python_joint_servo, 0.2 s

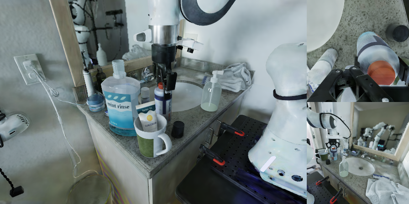R joints 64 -26 -37 -149 -20 126 -24, 358 174 141, -1 -1 -100, -90 43 0, 58. Camera 49 535 379, 61 -61 -50, -71 -70 -1
arm.servo_j([1.111, -0.457, -0.649, -2.607, -0.340, 2.191, -0.426])
arm.gripper.move(0.058)

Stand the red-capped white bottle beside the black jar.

arm.servo_j([1.118, -0.428, -0.674, -2.634, -0.333, 2.261, -0.433])
arm.gripper.move(0.017)
